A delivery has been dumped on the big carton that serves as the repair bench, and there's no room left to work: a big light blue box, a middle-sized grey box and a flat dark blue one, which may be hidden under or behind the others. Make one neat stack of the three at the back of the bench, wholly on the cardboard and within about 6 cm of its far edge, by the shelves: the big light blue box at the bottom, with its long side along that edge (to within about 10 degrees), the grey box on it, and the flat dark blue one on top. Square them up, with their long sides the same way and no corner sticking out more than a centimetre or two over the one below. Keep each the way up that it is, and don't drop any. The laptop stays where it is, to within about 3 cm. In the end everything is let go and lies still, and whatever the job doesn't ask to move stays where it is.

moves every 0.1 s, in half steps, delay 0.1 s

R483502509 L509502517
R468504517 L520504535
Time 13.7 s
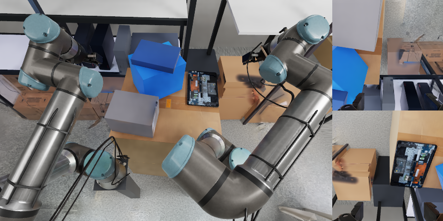C560 R601640400499587549400501495087 L422643395499588547400499500087

R436510534501490501500 L535510562503516500500
R411518546503480500500 L549514583503534500500
R393526557504466501500 L556518595506554500500
R384532561504456501500 L561522602507568498500
R384538561506448503500 L558526600507578498500
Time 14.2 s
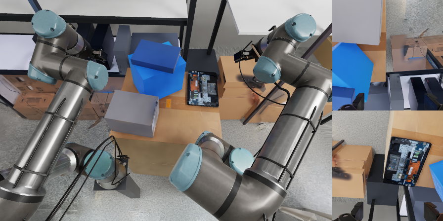C560 R590642406494587549401501486087 L428645405507588548401499515087

R386542558506444503500 L555528597508582497500
R392542555507440504500 L550530590508586497500
R397542552507440504500 L547532584508586494500
R402542551507438504500 L546532580508588494500
R403540549507438504500 L543534578507588493500
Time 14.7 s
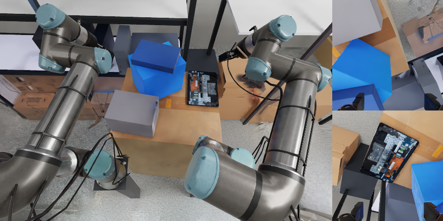C560 R573649415476585547411500455087 L437650420531586541420500560087

R404540548507438504500 L543534575507588493500
R404538548506438505500 L541536573507588493500
R406538549506438505500 L541536573505588491500
R406536549506438505500 L540536572505588491500
R406536549506438505500 L540536575504586490500
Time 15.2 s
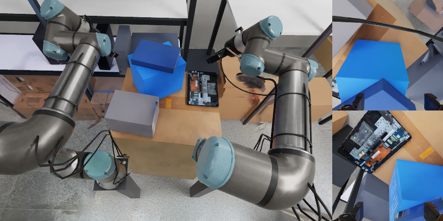C560 R560655422461583540428500431087 L443655430548584527451500587087

R403536549506440505500 L541536576502586491500
R400540549505440507500 L543538580502586491500
R394542550505440507500 L543540583501588490500
R392546550505442507500 L546542586501584490500
R389548550505446507500 L547544587500580492500
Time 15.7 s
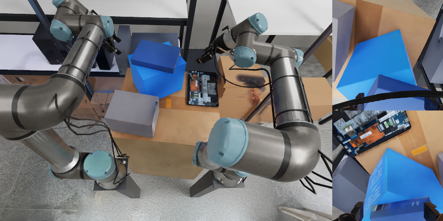C560 R545661429448581528453500412087 L449661442558581503494500600087

R394548547503456506500 L550546584500568492500
R397548544502464504500 L554546580498556493500
R414540537500476503500 L551542566500538494500
R428534531500484503500 L546538553500524497500
R451522520501492501500 L533528535500512497500
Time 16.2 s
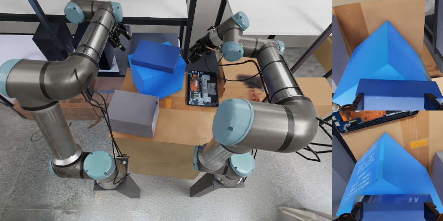C560 R530668436441579517471500404087 L456667454559579485525500597087

R469514513 L524518522500506500500
R482506508 L513510512
R490502505 L507506507
R494502503 L504502504
hold
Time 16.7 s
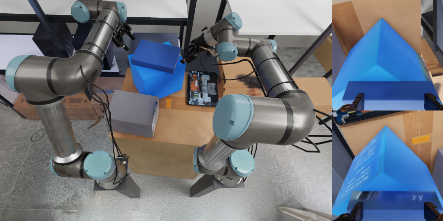C560 R527669437441579517472500404087 L459669456559579483527500596087

hold
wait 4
R499514499 L499516499
R499528499 L500530497
R493544499 L501546493
R490556499500498500500 L505558491
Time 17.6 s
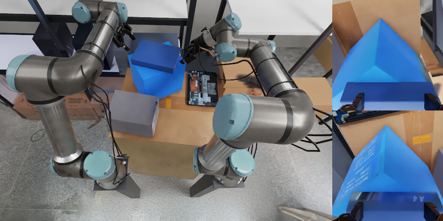C560 R526671437441579517473500404087 L459671456559579483527500596087

R482552502 L514552488
R473544505 L524542486
R470530505 L528528488
R469518507 L528514488
R475510507 L525506490
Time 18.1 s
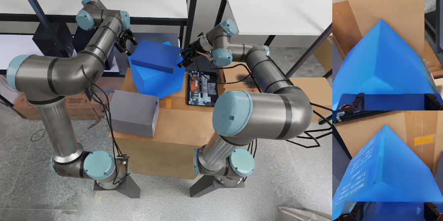C560 R523678438441579517473500404087 L462678455559579483527500596087

R479506505 L521502492
R486502503 L515500492
R492500503 L510498495
R494498503 L506498497
R497498503 L504498496
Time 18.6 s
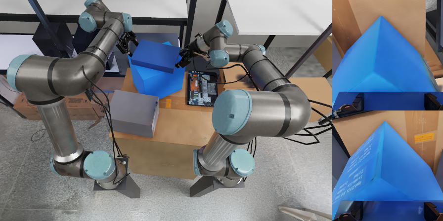C560 R520679438441579516473500404087 L465679454559579483527500596087

L503498497
L503498497
L503498497
L503498497
R496498502 L504498496
R496498502 L507498495
R496496502 L506496497
R496494502 L506494497
R496484502 L504484496
R496476502 L504476496
R496468502 L504466496
R497462500 L506460497
R497468500 L506468497
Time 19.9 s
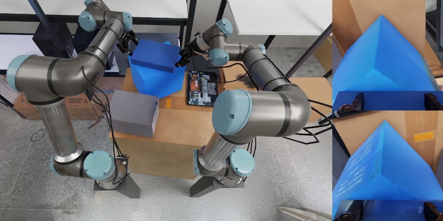C560 R520676439441579516473500404088 L465676454559579483527500596087

R497476500 L506476497
R497482500 L506484497
R497488500 L506488497
R497490500 L506492497
R497492500 L506492497
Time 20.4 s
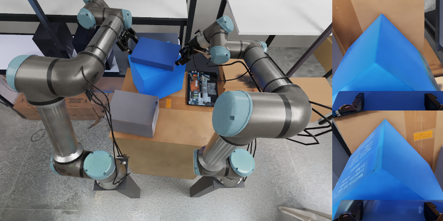C560 R520674439441579516473500404087 L465674454559579483527500596087

R497494500 L506494497
R497494500 L506494497
R489486485 L499486480
R483478468 L493478463
R470474432 L477474425500498497500
R458474398499498501500 L464474391
R445476368500496500500 L450476356
R437478344 L442478333500496497500
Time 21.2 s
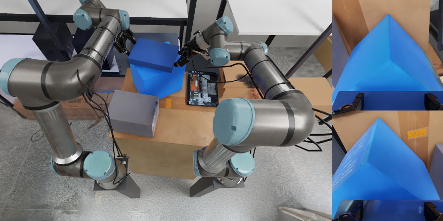C560 R516671428441579516474500404088 L460671443559579484526500597087

R431482330500494500500 L436480316499496499500
R428484322500494500500 L433482307500494500500
R426488320501492501500 L430486302500494500500
R426490318501492501500 L428492301500492500500
R422498319501492501500 L427500302500492497500
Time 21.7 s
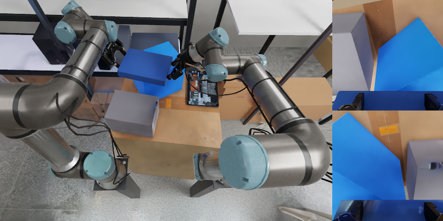C560 R505669401441579514477500403088 L449669415559579486523500597087

R422504322501492501500 L425508303500492497500
R425528339501492501500 L430532322500494497500
R429550356501492501500 L434552339499494499500
R443586388500494503500 L447588372
R453614413500494503500 L458618398499496499500
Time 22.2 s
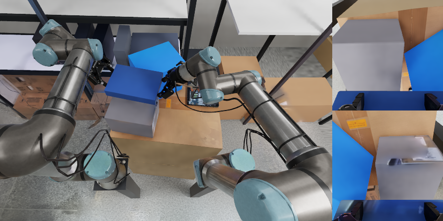C560 R495674380440579512480500402088 L439673391560579488519500598087

R466624442 L473628429
R477626463 L482630451500496497500
R486608476 L492612468
R491592486 L498594479
R494568492 L501572487
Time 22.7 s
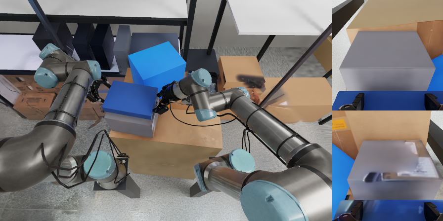C560 R491693373439579511482500402088 L435692383560579489518500598087

R496552496 L502556491
R497536497 L504540493
R497526500 L504530496
R497516500 L504518496
R497508500 L506510497
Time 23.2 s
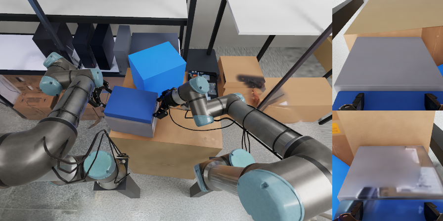C560 R491699372439579511482500402088 L434699382560579490517500598087

L506506497
L506502497
L506502497
L506500497
L506500497
L506500497
R516488504 L494494500
R534480507 L483490504
R558458532500494500500 L474472517499496499500
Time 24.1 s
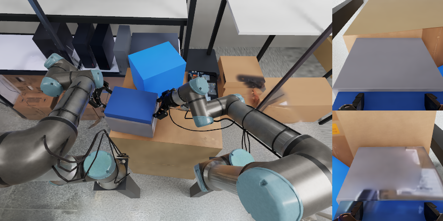C560 R492699372439579511482500402087 L434699382561579489517500598087

R577442558501488499500 L463458531500492500500
R585422594501480499500 L476444546500482500500
R587408621500474500500 L491432560500474500500
R586402642500466500500 L510430569500466500500
R586400655500462500500 L524432574500462500500
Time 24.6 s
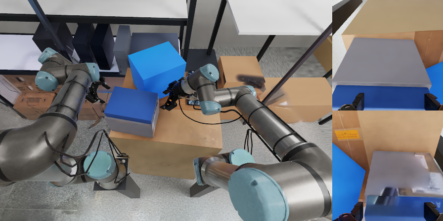C560 R504688387439579504493500400087 L431691390561579495507500600087

R587408665501458501500 L537438581500456500500
R588414671501454501500 L546444583500454500500
R589428678501452501500 L553452584500452500500
R588438682500452500500 L556458584500450500500
R585456688500452500500 L561466584500450500500
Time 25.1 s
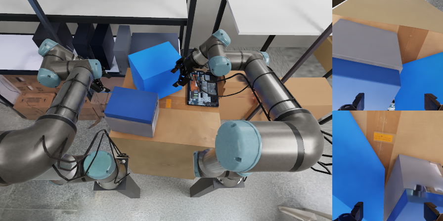C560 R517676412440579490517500401087 L438683403560579510483500599087

R583470691500452500500 L563472582500450500500
R573486695500454500500 L566476582501452499500
R565500698500454500500 L567480584501454499500
R546514695500460500500 L567484581501458499500
R530524688500464500500 L566490579501464499500
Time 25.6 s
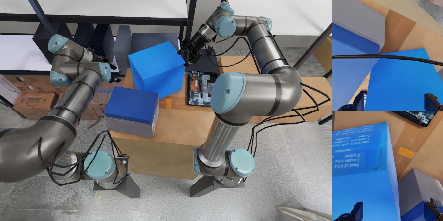C560 R527673439443579477538500407087 L447679414557579524462500592087

R512530667500472500500 L561494573500472500500
R500534647500480500500 L556498566500480500500
R492530615500486500500 L548498555500488500500
R488526590500492500500 L539498544500494500500
R491518560 L527498530
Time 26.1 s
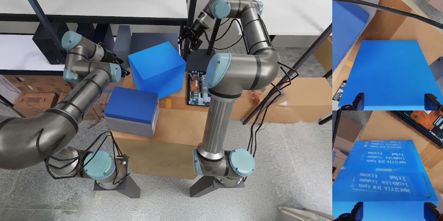C560 R528677462446579470548500413087 L455679424553579530451500587087

R493512537 L516498518
R497506519 L509500511
R499502510 L504500504
R499500504
hold
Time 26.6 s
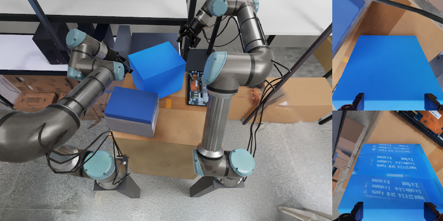C560 R527679466447579470549500413087 L457679427553579530451500587087

hold
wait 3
R500518497 L501518501
R496534496 L503534503
R491560495 L507560504
R488576492 L512580505
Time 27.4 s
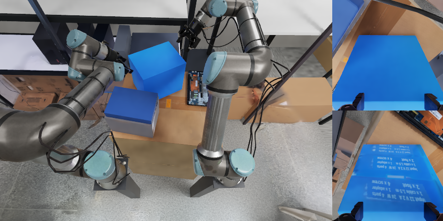C560 R527682466447579469549500413087 L457681427553579531451500587087

R480576490 L520580510
R474572484 L526576513
R470552483 L529556516
R468534481 L532538516
R471518484 L527522514
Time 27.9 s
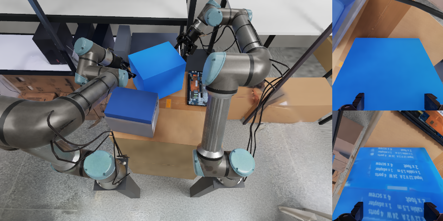C560 R523692464447579469550500413087 L461691429553579531451500587087

R475508485 L525512512
R484504491 L517508508
R490500493 L510504507
R493500496 L507502504
R494500497 L503502503
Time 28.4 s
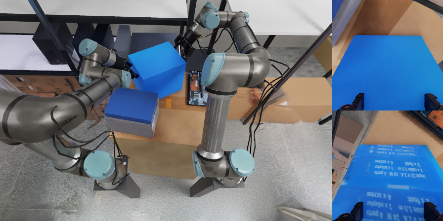C560 R521693463447579470549500413087 L463692430553579530451500587088

R494500497
R496500499
R497500497
R497500497
R494500497 L503502503
R493500496 L506502503
R493498496 L506500503
R494496497 L506496503
R494486497 L504488501
R494478497 L503480503
R494468497 L504470501
R494462497 L504462501
R494468497 L504466501
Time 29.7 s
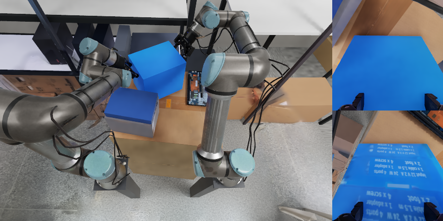C560 R521691463447579469549499413087 L464691430553579530450500587088

R494474497 L504474501
R494482497 L503482503
R494488497 L503488503
R494492497 L503490503
R494492497 L503492503
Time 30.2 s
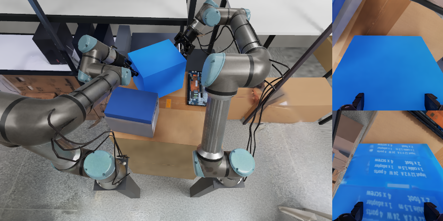C560 R521689463447579469549499413087 L464689430553579530450500587088

R494494497 L504492501
R494494497 L504492501
R497492494500504503500 L502490507501504499500
R500488492500508503500 L501488514501510499500
R505488486500518503500 L495488528501520499500
R509490478499528501500 L493490540501528499500
R513490471500538500500 L491492554501538499500
R516492465500544500500 L490492561501544499500
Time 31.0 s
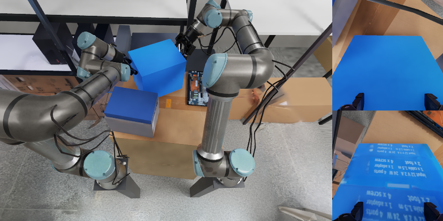C560 R522688461444579475540500408087 L462688434556579524460500592088

R515494463500550500500 L491494568501550499500
R514496458500552503500 L493496572500552497500
R511500459500552503500 L496498575500552497500
R507502457500552503500 L499500575500552497500
R504504460500548503500 L503504571500548497500
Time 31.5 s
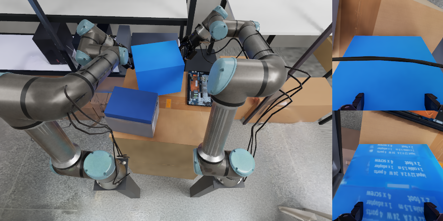C560 R525688455440579491515499401087 L461688445560580509485500599088

R500506462500546503500 L505508565500546497500
R497510468500538503500 L508510553500538497500
R497512473500532503500 L509512544500532497500
R496512480500522503500 L510514531500524497500
R495512487500514503500 L508514521500516497500
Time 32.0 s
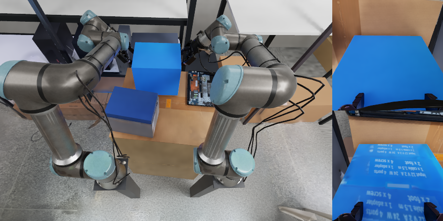C560 R526690451439579502497499400087 L461690453561579498503500600088

R494510492501508501500 L508512512500510497500
R496508496 L507510507
R494504497 L507506504
R494502497 L507504501
R494500500 L507500501
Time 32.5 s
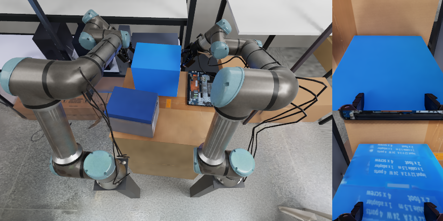C560 R526692450439579504493500400087 L461692454561579495507501600088

R494498500 L507498501
R494496500 L507498501
R494496500 L507496501
R493496499 L507496501
R493496499 L507496501
R496498499 L506498500
R496500499 L506500500
R514496491 L489496498
R529490483 L473492494
R540486447 L448490471
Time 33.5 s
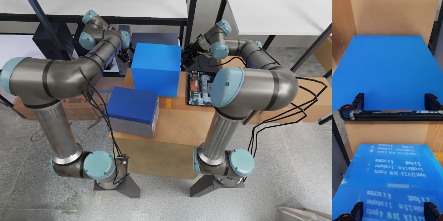C560 R527692449439579504493500400087 L460692454561579495507501600087

R549486415500502503500 L424486449
R542492372 L412488416500502500500
R532496342499506501500 L406494386500504500500
R517500320500506500500 L407498365500506500500
R503502307500508500500 L409502351500506500500
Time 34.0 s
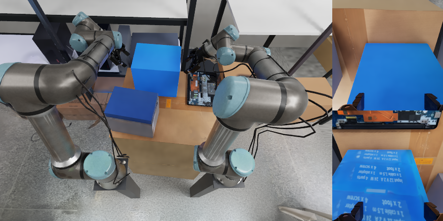C560 R532690433439579505492500400087 L449691443561579495508500600087

R482504304500508500500 L412504345500508500500
R465504305500508500500 L413506341500508500500
R440506311500508500500 L417510339500508500500
R419506319500508500500 L418510338500508500500
R397514329500508500500 L427516335500508500500
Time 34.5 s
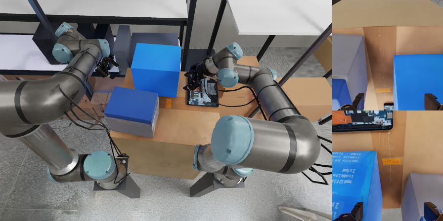C560 R528690404439579507488500401087 L435691420561579492512500599087

R383522338500508500500 L431518333500508500500
R379532353500508500500 L445526338500506500500
R380538365500506500500 L457530343
R392540384 L470534361
R404540401 L482536378500504500500
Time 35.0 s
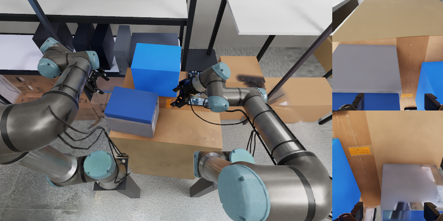C560 R509695380440579510484500401087 L426695395561579490516500599087

R423534421 L492532403
R439528439 L498528422
R460520458 L501520449
R475514474 L502514469
R487508485 L501508482
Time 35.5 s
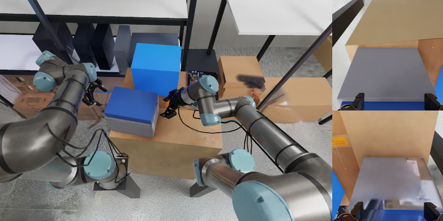C560 R500699372440579510484500401087 L426699384561579490517500599087

R494504492 L500504492
R498502496 L500502494
hold
hold
hold
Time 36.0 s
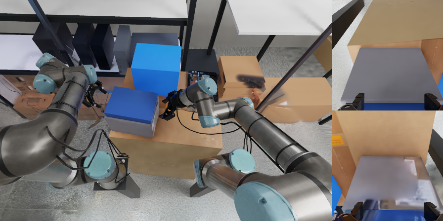C560 R500699371439579510484500401087 L426699383561579490517500599087

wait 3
R499518501 L501516501
R496534502 L504534501
R490558502 L508558500
R486576503 L513578498
R478576504 L522576496
R472570504 L530570495
R466552504 L535550494
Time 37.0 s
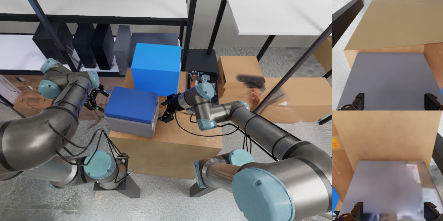C560 R498708371439579510484500401087 L427708383560579490517500599087

R465534503 L537534493
R469520504 L532520494
R473510503 L528510496
R482504505 L520504496
R487500505 L513502498
